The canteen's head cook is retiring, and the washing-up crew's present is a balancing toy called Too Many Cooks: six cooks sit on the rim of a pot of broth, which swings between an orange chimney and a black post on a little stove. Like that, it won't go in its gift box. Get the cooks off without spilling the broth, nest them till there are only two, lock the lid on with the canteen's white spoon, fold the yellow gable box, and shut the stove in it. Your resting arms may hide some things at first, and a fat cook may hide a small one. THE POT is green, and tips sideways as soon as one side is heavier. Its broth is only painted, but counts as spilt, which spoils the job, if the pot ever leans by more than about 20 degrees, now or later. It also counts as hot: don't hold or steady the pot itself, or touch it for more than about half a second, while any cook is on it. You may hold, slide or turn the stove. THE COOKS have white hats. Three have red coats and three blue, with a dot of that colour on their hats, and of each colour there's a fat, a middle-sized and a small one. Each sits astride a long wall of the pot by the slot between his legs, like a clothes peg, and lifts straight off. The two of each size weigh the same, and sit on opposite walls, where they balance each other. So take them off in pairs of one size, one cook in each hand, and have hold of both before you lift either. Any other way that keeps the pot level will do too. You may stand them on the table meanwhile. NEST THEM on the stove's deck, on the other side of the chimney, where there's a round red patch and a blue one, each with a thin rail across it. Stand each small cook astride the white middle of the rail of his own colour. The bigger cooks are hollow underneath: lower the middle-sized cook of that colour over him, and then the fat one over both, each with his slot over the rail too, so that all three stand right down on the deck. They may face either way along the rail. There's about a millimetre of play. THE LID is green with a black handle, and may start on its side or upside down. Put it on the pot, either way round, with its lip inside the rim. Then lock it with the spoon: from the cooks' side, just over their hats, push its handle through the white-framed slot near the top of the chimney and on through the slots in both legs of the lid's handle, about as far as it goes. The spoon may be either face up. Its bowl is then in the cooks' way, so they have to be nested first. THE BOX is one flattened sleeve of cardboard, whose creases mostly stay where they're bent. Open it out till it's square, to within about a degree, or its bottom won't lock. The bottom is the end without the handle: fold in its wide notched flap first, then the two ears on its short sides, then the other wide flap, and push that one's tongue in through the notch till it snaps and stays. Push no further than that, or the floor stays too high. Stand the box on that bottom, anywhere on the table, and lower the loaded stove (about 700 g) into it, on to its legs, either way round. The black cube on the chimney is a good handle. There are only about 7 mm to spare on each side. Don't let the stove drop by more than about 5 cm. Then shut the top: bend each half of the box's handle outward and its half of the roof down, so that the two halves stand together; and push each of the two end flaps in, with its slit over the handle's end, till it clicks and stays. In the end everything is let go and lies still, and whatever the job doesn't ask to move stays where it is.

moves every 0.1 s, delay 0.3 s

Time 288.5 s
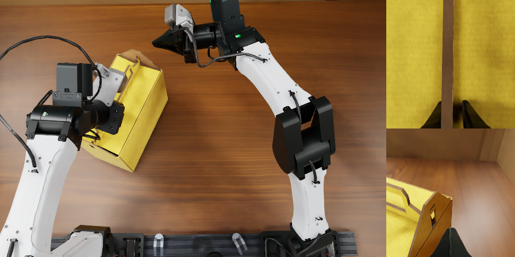C572 R472672362403524499499500600000 L450683323515589544593502463005

R490509496497501498500 L502496501
R493509498497501498500 L502496502
R495508499498502498500 L501496502
R495507499 L501496502
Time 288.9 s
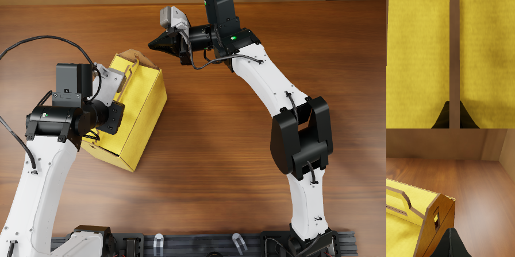C572 R470673361403524499499501600000 L450683323515589544593503463006

R495506498 L502496501
R495506498 L502496501
R496505497 L502496502
R498503498 L502496502
